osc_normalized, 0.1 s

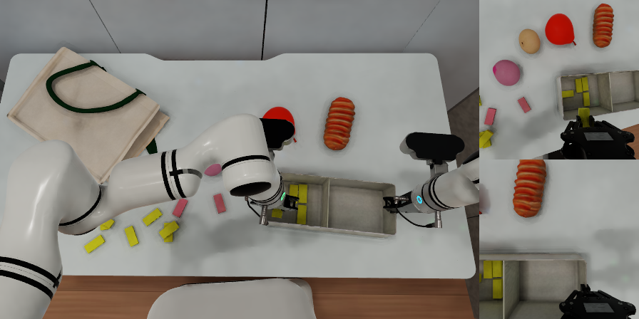R 267 -343 64, 0 0 -100, -12 -99 0, 2. L 265 -75 144, 0 -20 -98, -18 -96 20, 19. Camera 149 -6 841, 30 1 -96, -1 -100 -1

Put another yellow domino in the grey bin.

[0.000, 0.000, 0.000, 0.000, 0.000, 0.000, 1.00, 0.003, -0.032, -0.085, -0.023, 0.004, 0.039, 1.00]
